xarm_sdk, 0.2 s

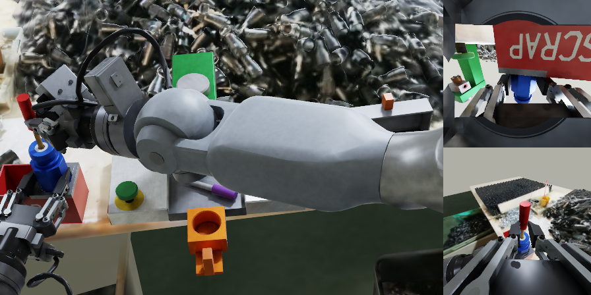R 681 264 211, 56 74 -38, 79 -61 -2, 18. L 685 269 91, 96 -29 0, 29 96 -2, 49. Camera -4 -1 850, 68 0 -73, -8 -99 -7
right.set_servo_cartesian([681.0, 263.9, 211.2, -176.5, -67.3, 49.1])
right.set_gripper_position(153)
left.set_servo_cartesian([685.3, 268.6, 91.5, -89.2, 89.1, -106.1])
left.set_gripper_position(424)

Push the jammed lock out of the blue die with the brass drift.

right.set_servo_cartesian([677.3, 261.1, 187.5, -178.0, -66.5, 50.5])
right.set_gripper_position(0)
left.set_gripper_position(45)
